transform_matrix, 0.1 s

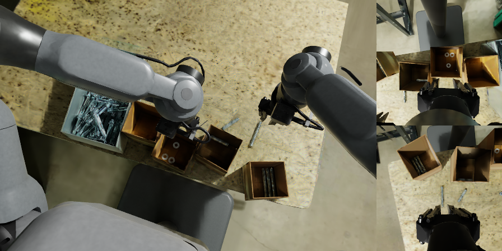R 450 -205 148, -1 0 -100, 9 100 0, 21. L 344 18 166, 1 0 -100, 11 99 0, 41. Camera 138 -72 1000, 25 9 -96, 33 -95 0
right matrix: -0.996 0.093 -0.007 0.450 0.093 0.996 0.002 -0.205 0.007 0.001 -1.000 0.148; gripper: 0.021
left matrix: -0.994 0.109 0.009 0.344 0.109 0.994 -0.001 0.018 -0.009 0.000 -1.000 0.166; gripper: 0.041

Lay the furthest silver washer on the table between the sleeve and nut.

right matrix: -0.996 0.092 -0.007 0.450 0.092 0.996 0.002 -0.205 0.008 0.001 -1.000 0.148
left matrix: -0.994 0.113 0.008 0.338 0.113 0.994 -0.002 0.020 -0.008 -0.001 -1.000 0.163; gripper: 0.042
